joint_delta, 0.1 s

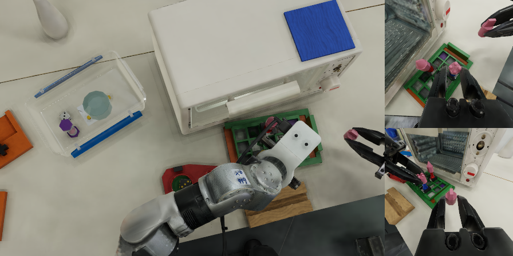R joints 1 -64 -11 25 51 -4 64, 258 -305 75, 71 59 -38, 63 -77 -1, 18. L joints -79 -5 -53 20 -73 55 36, 267 -196 67, 40 -59 -70, -83 -56 0, 19. Camera 142 16 819, 25 -5 -97, -21 -98 0

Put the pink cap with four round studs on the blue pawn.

R500500500500500500500482 L503500497503500501499481
